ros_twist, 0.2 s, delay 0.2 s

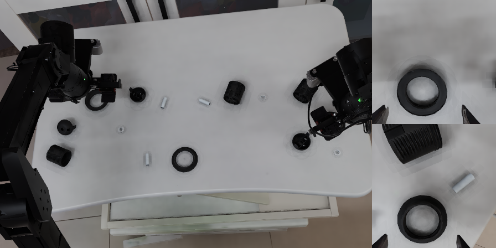R 367 -166 44, 23 13 -96, 49 -87 1, 60. L 429 348 45, 25 0 -97, -2 -100 -1, 69. Camera 0 11 849, 40 14 -90, 5 -99 -13

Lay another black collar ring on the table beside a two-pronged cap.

right_twist: {linear: {x: -0.003, y: -0.001, z: -0.001}, angular: {x: 0.00, y: 0.00, z: 0.00}}
right_gripper: {position: 0.059}
left_twist: {linear: {x: 0.000, y: 0.000, z: 0.000}, angular: {x: 0.00, y: 0.00, z: 0.00}}
left_gripper: {position: 0.070}
